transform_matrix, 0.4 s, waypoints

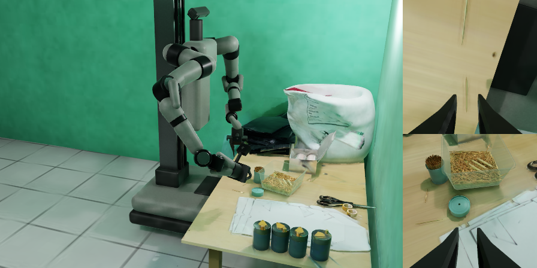R 362 -310 138, 34 79 -52, 92 -39 0, 19. L 223 48 66, 4 -15 -99, -97 -26 0, 22. Base. Camera 684 -1748 848, -32 88 -34, 94 34 0
right matrix: 0.205 0.919 0.337 0.362 0.476 -0.394 0.786 -0.310 0.855 -0.001 -0.518 0.138; gripper: 0.019
left matrix: 0.253 -0.967 0.044 0.223 -0.955 -0.257 -0.147 0.048 0.154 -0.005 -0.988 0.066; gripper: 0.022
base: 0.000 0.000 0.000

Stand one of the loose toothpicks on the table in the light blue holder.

right matrix: 0.206 0.919 0.337 0.362 0.476 -0.395 0.786 -0.310 0.855 -0.002 -0.519 0.138
left matrix: 0.250 -0.968 0.026 0.223 -0.962 -0.252 -0.101 0.060 0.104 0.001 -0.995 0.010; gripper: 0.023
